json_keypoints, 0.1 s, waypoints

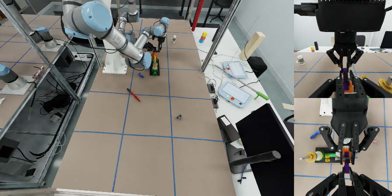R 477 93 166, -10 0 -100, -2 100 0, 20. L 434 91 186, 94 2 -34, 3 -100 0, 30. Camera 402 -1118 1009, -2 56 -83, 100 6 1
{"right": {"points": [488.4, 93.7, 285.6, 477.2, 73.4, 166.2, 476.2, 113.2, 166.2]}, "left": {"points": [321.3, 88.4, 227.0, 434.7, 66.6, 185.9, 433.3, 116.1, 185.9]}}

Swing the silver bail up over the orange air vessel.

{"right": {"points": [483.7, 93.9, 285.5, 471.8, 83.5, 166.2, 471.3, 103.5, 166.1]}, "left": {"points": [307.1, 88.3, 232.9, 419.4, 66.5, 189.0, 418.0, 116.3, 188.9]}}
